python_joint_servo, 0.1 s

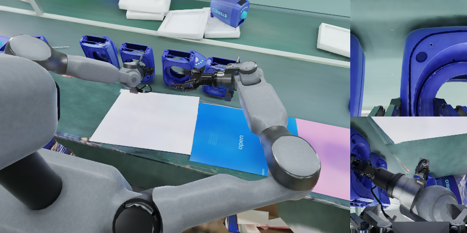R joints -130 -29 88 79 -94 1 66, 539 -153 254, 13 93 -36, -98 17 10, 87. L joints 137 78 -78 -79 37 11 42, 749 45 76, 82 1 -58, -1 100 1, 36. Camera -21 -282 860, 52 12 -84, 24 -97 1
right.servo_j([-2.268, -0.505, 1.535, 1.374, -1.637, 0.024, 1.150])
right.gripper.move(0.087)
left.servo_j([2.383, 1.360, -1.354, -1.378, 0.641, 0.186, 0.734])
left.gripper.move(0.036)

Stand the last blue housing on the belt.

right.gripper.move(0.088)
left.servo_j([2.385, 1.357, -1.358, -1.381, 0.641, 0.190, 0.732])
left.gripper.move(0.061)
